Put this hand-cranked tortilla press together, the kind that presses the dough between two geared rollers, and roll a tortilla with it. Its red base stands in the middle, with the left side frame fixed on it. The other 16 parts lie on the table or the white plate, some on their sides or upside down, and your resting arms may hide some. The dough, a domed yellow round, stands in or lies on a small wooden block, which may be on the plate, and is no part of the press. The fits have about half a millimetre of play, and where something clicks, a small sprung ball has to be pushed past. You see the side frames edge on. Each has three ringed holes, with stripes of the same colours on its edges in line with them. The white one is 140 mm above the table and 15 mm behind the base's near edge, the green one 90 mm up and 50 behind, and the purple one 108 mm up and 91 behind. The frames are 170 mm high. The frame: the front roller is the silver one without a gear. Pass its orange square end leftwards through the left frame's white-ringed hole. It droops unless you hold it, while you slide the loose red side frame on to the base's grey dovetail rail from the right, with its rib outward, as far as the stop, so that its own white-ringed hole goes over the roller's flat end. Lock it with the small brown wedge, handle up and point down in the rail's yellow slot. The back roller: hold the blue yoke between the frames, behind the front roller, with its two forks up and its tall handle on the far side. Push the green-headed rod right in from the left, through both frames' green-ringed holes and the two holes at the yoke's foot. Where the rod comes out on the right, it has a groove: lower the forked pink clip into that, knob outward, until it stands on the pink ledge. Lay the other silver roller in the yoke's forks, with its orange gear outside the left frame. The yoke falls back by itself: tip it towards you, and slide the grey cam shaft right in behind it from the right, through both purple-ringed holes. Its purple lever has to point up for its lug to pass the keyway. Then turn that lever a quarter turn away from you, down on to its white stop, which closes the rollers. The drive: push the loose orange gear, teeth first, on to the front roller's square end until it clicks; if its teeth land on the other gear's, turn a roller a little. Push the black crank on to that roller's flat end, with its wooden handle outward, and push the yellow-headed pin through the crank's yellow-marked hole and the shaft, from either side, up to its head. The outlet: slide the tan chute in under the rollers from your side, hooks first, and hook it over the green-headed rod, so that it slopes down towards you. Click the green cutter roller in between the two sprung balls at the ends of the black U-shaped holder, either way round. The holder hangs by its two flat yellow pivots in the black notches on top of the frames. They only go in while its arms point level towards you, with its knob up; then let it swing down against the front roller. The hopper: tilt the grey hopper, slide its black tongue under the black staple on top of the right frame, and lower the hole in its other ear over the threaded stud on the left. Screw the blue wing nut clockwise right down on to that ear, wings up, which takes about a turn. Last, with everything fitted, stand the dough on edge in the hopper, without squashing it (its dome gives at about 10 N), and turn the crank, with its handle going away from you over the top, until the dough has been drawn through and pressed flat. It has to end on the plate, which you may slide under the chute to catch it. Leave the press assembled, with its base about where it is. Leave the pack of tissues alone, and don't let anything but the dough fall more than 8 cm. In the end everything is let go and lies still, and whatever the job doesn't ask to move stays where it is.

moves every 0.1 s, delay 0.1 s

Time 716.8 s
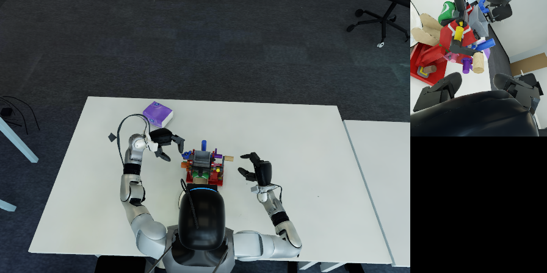C556 R540717368420525554507414550045e573719294 L471710370554572457580471552041e438706328

L475489484500492477500
L476487485498490477500
L479485487497489478500
L482483488496488479500
L486484490495488481500
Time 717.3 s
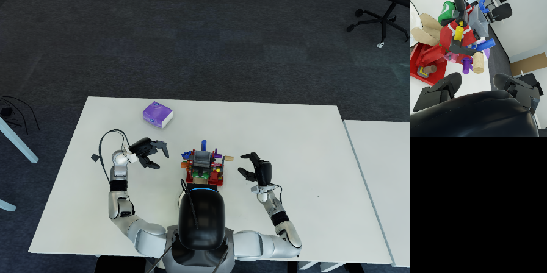C556 R540717368420525554507414550045e573719294 L462707363579548463559452565041e429713316

L488484492494487482500
L492484494493486483500
L494484496491485483500
L498485498490484485500
L501487500490484486500
